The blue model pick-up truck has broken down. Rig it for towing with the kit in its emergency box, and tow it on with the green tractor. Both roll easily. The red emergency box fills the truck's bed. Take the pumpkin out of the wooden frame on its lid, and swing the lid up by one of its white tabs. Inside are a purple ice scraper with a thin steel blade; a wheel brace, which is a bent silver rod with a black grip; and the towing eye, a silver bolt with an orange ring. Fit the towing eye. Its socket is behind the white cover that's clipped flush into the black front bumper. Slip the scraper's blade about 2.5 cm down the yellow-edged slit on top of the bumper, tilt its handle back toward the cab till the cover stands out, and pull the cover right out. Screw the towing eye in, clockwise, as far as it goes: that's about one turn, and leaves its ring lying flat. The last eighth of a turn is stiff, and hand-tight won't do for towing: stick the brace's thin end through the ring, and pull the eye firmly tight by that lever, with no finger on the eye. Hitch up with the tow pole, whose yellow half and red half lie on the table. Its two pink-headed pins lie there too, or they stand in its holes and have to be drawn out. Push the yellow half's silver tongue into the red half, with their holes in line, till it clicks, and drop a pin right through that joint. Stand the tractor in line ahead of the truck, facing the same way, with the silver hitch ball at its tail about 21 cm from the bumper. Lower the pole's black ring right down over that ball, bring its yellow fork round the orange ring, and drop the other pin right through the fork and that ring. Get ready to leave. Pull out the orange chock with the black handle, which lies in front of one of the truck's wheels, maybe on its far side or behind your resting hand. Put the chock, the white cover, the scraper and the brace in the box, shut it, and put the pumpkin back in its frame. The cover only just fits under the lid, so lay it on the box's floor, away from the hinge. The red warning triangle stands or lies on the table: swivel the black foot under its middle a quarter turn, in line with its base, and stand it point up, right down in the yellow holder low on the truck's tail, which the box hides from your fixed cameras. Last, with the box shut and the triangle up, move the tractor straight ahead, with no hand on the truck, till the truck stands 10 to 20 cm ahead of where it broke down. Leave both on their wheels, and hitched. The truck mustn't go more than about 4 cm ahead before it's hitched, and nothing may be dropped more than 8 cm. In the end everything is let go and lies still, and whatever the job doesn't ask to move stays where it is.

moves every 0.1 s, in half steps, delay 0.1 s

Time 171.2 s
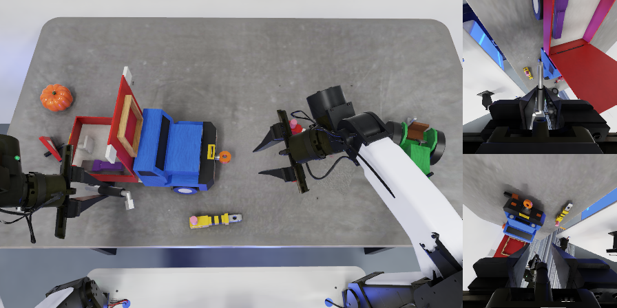C566 R512660316427568500525527407042 L438659301562574524507464593017

R513520523506500476500 L449526526487500523490
R517524525509500472500 L438532536487498527490
R512520518506500480500 L456526524490498519490
R512520518504500479500 L462522528488496518490
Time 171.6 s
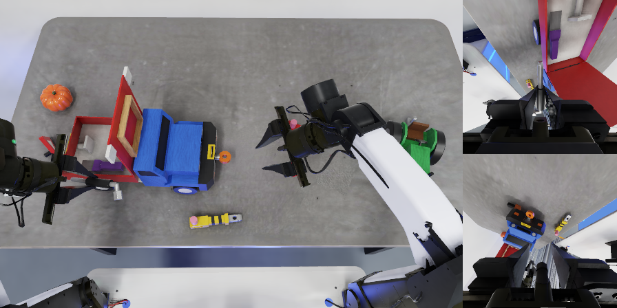C566 R514663319437577503529527408042 L429663307552583519512471595017

R515520522506500476500 L459524540484494521490
R517524525507502471500 L453530550482494524490
R514518519505502477500 L465522532486494517490
R514518519505500477500 L474522536485492516490
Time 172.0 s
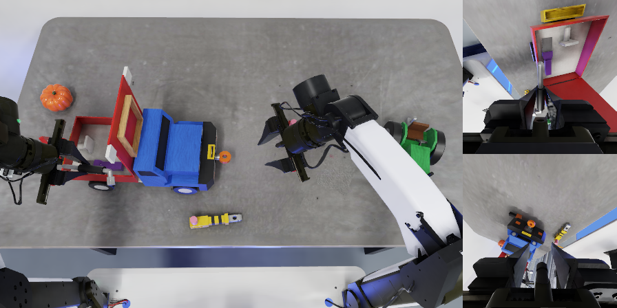C566 R516666323448585506532526409042 L422667316541590515513478597017

R516520523506500476500 L475522548482492517490
R519526526509500472500 L473528559480490520490
R516518520506500480500 L479520536485490516490
R516518520505500477500 L488520537487490513490
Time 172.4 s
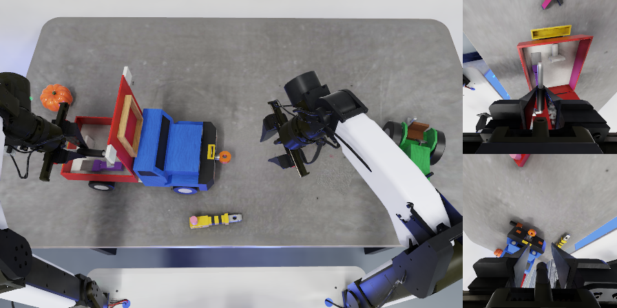C566 R519670327459591509536525410042 L418671327532594509511487599017

R518520524506500476500 L493522551484490513490
R520524525507500471500 L495530562483490515490
R517516518505500477500 L496524536485492512490
R517516518505500477496 L501522532488492511490
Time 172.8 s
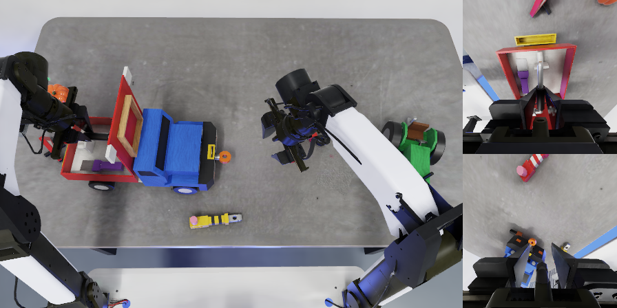C566 R521673331471595512540524411042 L417674338525597505508493599017

R518520524508500474500 L509524544488490511490
R520524528509500472500 L517532554488490511490
R516516520507502478500 L510526533490492508490
R520520525509502472500 L497516505491494506490
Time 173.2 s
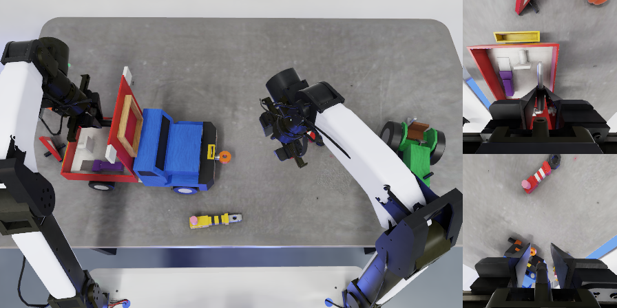C566 R523676335484597516544522413038 L421678349521598503504496600017

R525526535511500462500 L491508492492496504490
R530534541512500456500 L490508489492498504490
R532532542514500454500 L493508488492498504490
R532530542514502454500 L493508488492498504490
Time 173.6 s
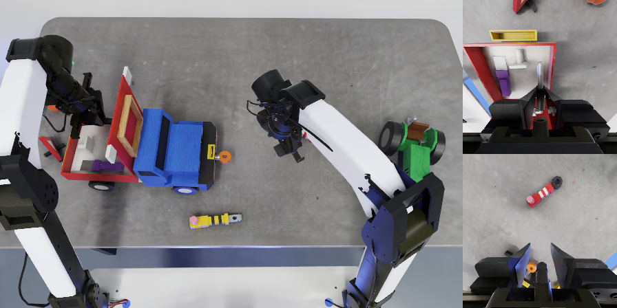C566 R527682341505597522548517414038 L421678350520598503503496600017

R532530542514502454500 L492508490492498504490
R533528541514500454500 L496506492493498503490
R532526542514500454500 L496502495
R522514529508500469500
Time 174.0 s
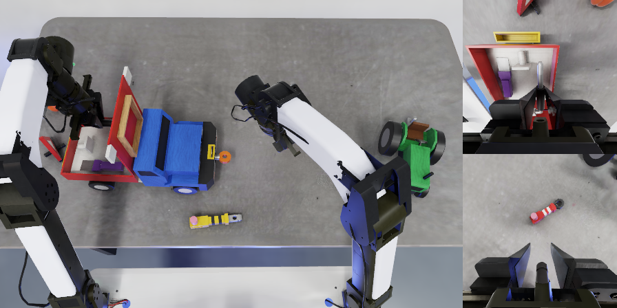C566 R532688349530591530552510415038 L420679349519598500502499600017

R521514523509500472500
R521514526510500471500
R520518528508500469500
R514508519506500480500
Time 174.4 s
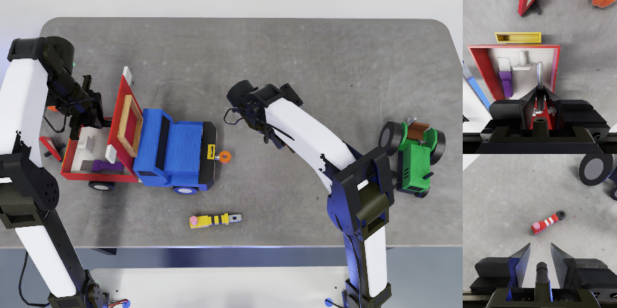C566 R535691353544583534554505416038 L420679349518598500502500600017

R513504513507500483500
R512506515505500482500
R512510515505500482500
R513508513505500482500
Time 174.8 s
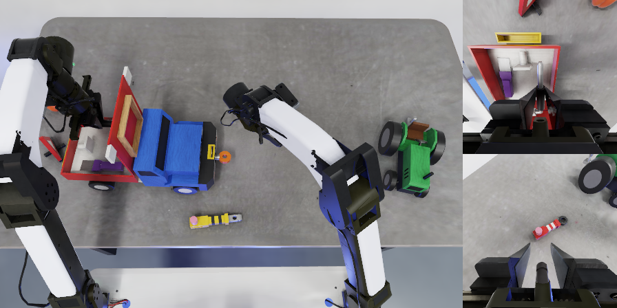C566 R537693356551578536555503416038 L420679349518598500502500600017

R512506515505500482500
R510508514505500482500
R511506509504500486500
R508502505504500491500
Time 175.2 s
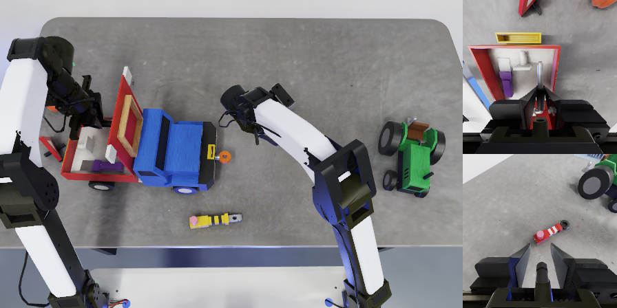C566 R538694358557573538555501416038 L420679349518598500502500600017

R507500504503500492500
R506500502502500494500
R504500501502500494500
R504500501500500493500
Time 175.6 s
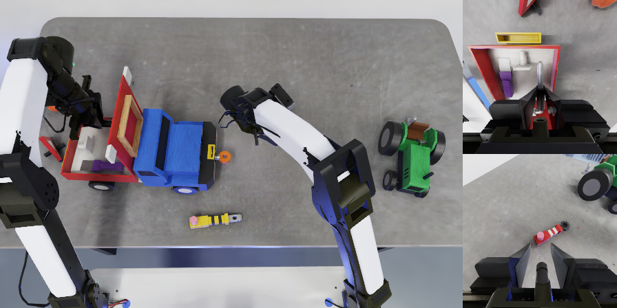C566 R538694359558572538555501416038 L420679349518598500502500600017

R504500501500500493500
R504500501
hold
hold
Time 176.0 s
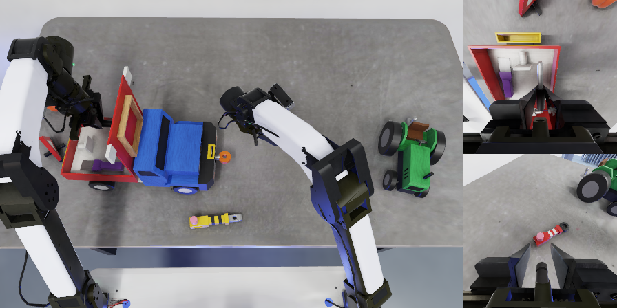C566 R539694359559571539555499417038 L420679349518598500502500600017

hold
hold
R511516509 L501522498
R522530517 L501542498502498501490
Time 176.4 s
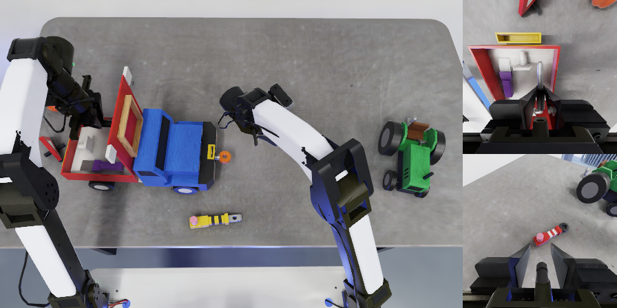C566 R539694359560570539555499417038 L420680349518598499502500600017

R524534518 L502550501
R522528517 L500544507
R516522515 L500534507
R516522515 L501526506
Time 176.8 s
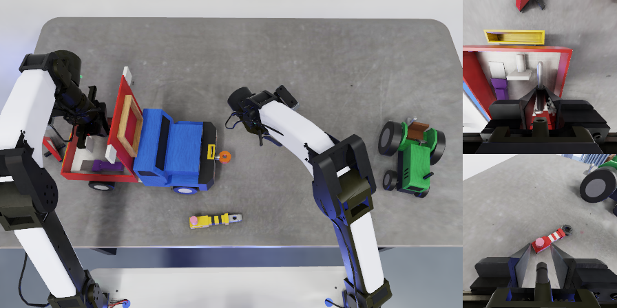C566 R543699361560570538555499416038 L420688348518598499501501600017

R511516509 L502514504
R504508505 L501504503
R499504502502500501462 L502500501503502499514
R500502500502500501462 L502500501502502501509
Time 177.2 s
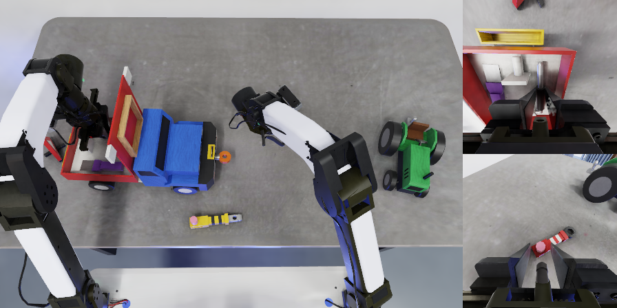C566 R545702363560570538555499416031 L420691348518598500501500600018

R500502500500500500478 L502500501500500500506
R500502500500500500484
R500502500499500502484
R500502500499500502484
R500484500 L502478501
R498468499 L502456501
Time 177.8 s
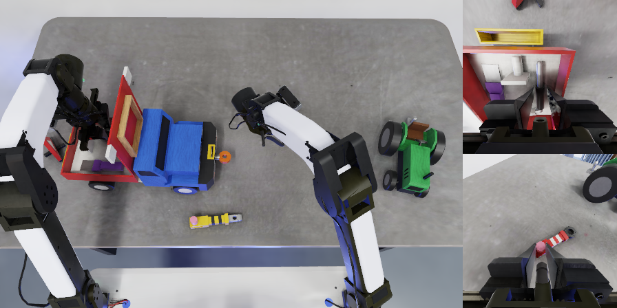C566 R545702363560570539555499416017 L420691349518598500501500600026

R500446500 L501444498
R500432500 L502444494
R501454498 L500466493
R502482497 L501490491
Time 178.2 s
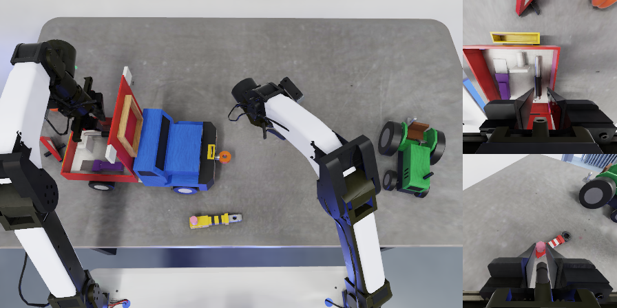C566 R545693364560570539555500416017 L420681349518598501501498600026

R501496498 L501502496
hold
hold
hold
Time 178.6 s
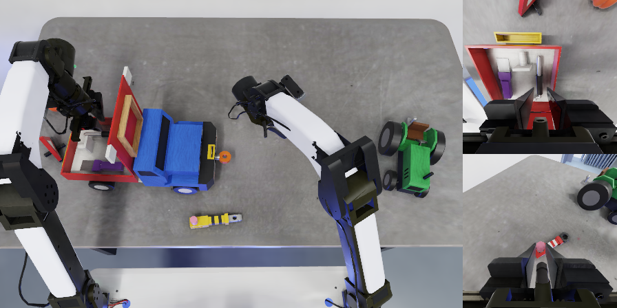C566 R545692363560570539555499416017 L420680349518598500501500600026

hold
R497500498499502509490 L498496470503512499500
R492502497495506518490 L498492441508522498500
R491502496492508526490 L496486430513528499500
R492502497492510526490 L498486434513530499500
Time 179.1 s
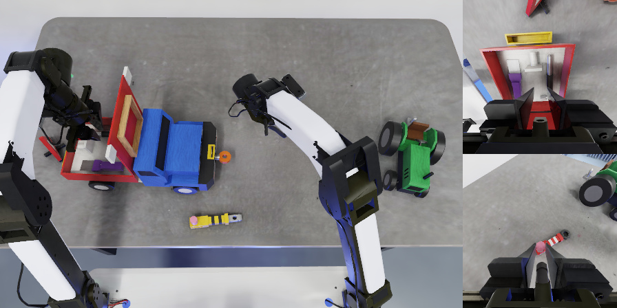C566 R544692363555575536554501416017 L420680340518598500509498600026

R492504495492510526490 L501490433511530498500
R491504496494508524490 L500492431511530498500
R493504496495506518490 L501494455508520498500
R492500497496506517490 L504494457508520498500
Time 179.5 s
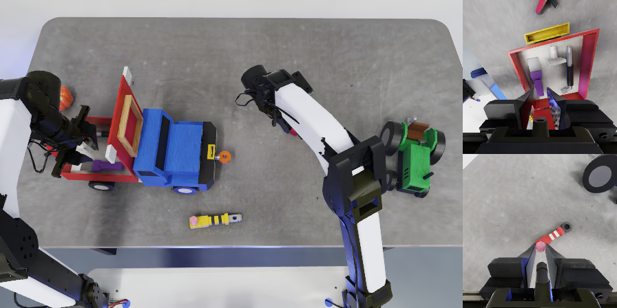C566 R542694362545585529549504413017 L419678327519598502526493596026

R491500496496508521490 L507496442508524498500
R489502498494510524490 L507492428510526499500
R492500497495508518490 L505494453507520500500
R492502497495508518490 L508496455507522500500
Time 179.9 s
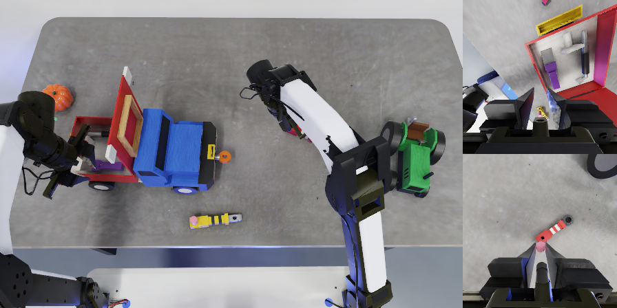C566 R540694362535591524544507411017 L420677315520598503538489592026

R491506496493508522490 L512500441507528500500
R488504497494510524490 L516496432507530500500
R483506496493512529490 L523500432507534500500
R481506497491512532490 L529502430506538502500
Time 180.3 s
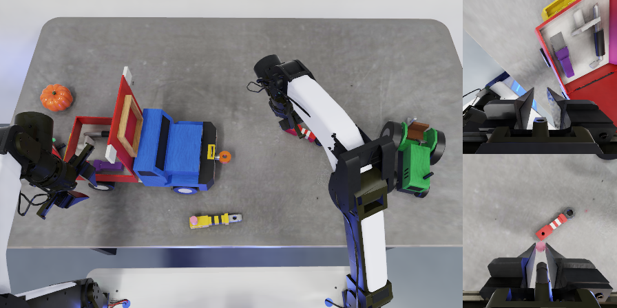C566 R538695361523596519539509408017 L423677304520598503553487584026

R485504497494510524490 L522500452504530501500
R482506498494512527490 L522502452502532504505
R479510496491514532490 L529506445504538505505
R472510496489514538490 L535506444503544507500
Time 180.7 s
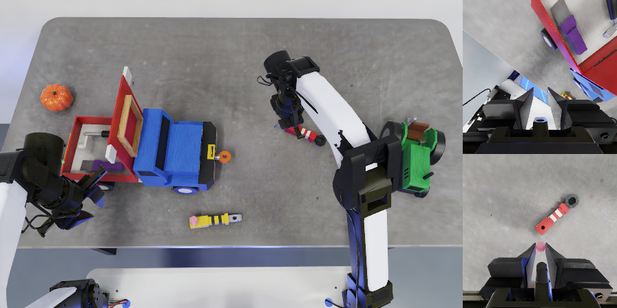C566 R535696360506599512530510405017 L428677293519598500570486570029

R469510496489516538490 L535508454503544507500
R464512496488516540490 L536508459500544507500
R460514495488516540490 L535508461500542507500
R453516495488516540490 L535510468500542507500
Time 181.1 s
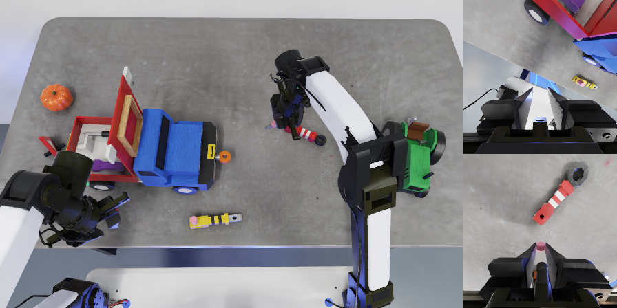C566 R530697359483598506519509402017 L436679284515599495588489547030

R448516495488516537490 L537510476500540507500
R444518494485516538490 L538510482500540507500
R442518493485516538490 L537510484500540507500
R453526495486514532490 L538512489498540506500
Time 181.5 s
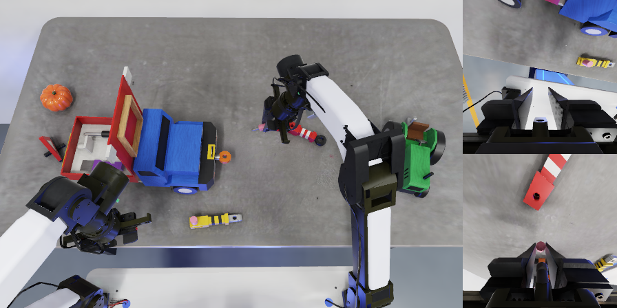C566 R520700358460592500508503400017 L444681278508599489598495519030

R463532498490512527490 L540510493498540506500
R479538498495508516490 L543508500498540506500
R489536502497504508490 L542508501499542504500
R495520504 L542510501499542504500
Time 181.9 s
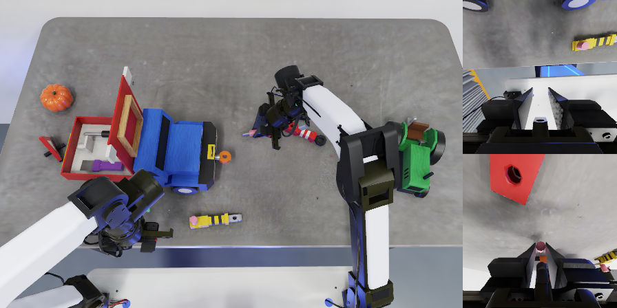C566 R515707357449586498502499400017 L452683276498599485600500493030

R497508501 L544508502498542503500
R497500501501502503518 L545510508498542503500
R498500499499502502518 L546510511498544503500
R498500499499502502514 L544510512495544504505
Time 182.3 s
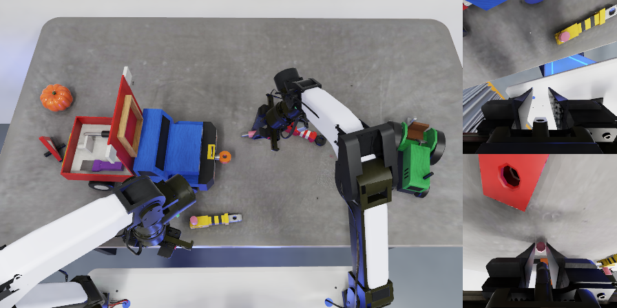C566 R514708357448586498501499400026 L460686276490598483594504466030

L544510512495544504505
L544510512495544504500
L543510514495546504500
L544510517493546503500
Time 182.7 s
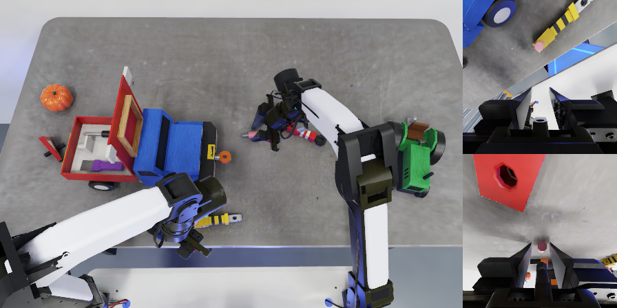C566 R514709357448585498501498400034 L470688278481597483580505441035

L545510522493544503500
L546510525492544504500
L546512525492546504500
R512482500 L546512525492546504500
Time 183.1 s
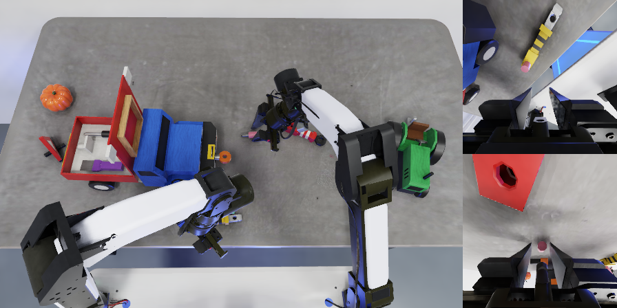C566 R514708357448585498501498400034 L479691283473595485561504421035

R522466503 L546512528493546503500
R528456501 L549514535493546503500
R529456500 L552514541493544503500
R517474497 L532508528494530501500
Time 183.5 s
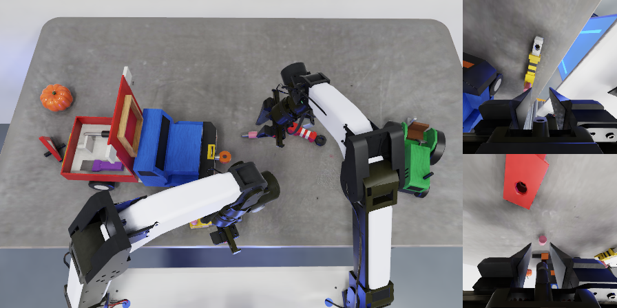C566 R518702358447585499499498400034 L489694289468594490536502407035

R532486492500510493500 L530508527494530501500
R550490490499522487500 L542512537494536501500
R543492497500520488500 L532512528496528502500
R551492502502522487500 L509504508497514501500
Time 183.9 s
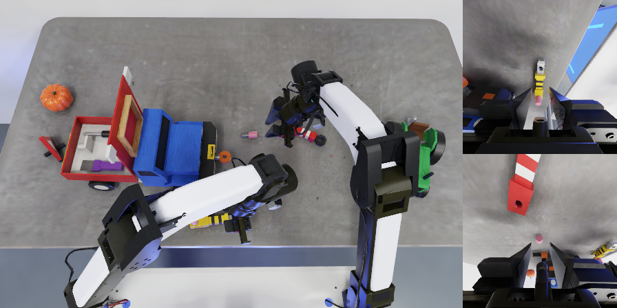C566 R524698356451587502492498400034 L497697296465594495517500401035

R563492496498526484500
R554490497497522486500
R562494500499522487500
R567498496496522488500
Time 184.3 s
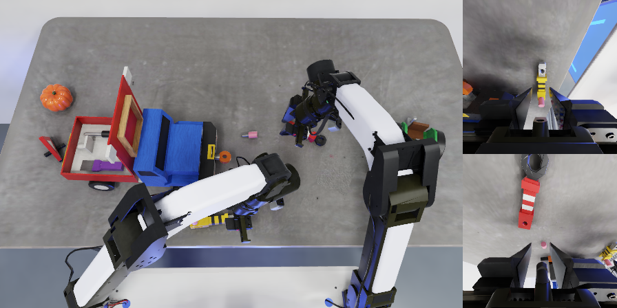C566 R535696356458590508478499402034 L497697297465593495513500401035

R568496499496522488500
R549498499497516491500
R538502496498512492500
R535502497498512492500
